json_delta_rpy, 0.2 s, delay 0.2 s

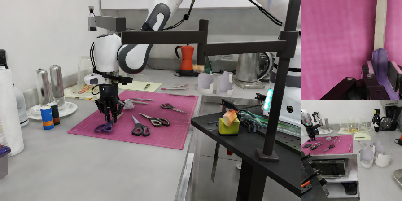R 356 537 22, 1 -1 -100, -74 -67 1, 23. Camera -506 759 413, 86 -40 -33, -42 -91 0

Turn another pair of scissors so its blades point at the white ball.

{"arm": {"position": {"x": 0.4, "y": 0.2, "z": 0.2}, "rotation": {"roll": 0.0, "pitch": -0.3, "yaw": -0.1}, "grip": 0.00}}
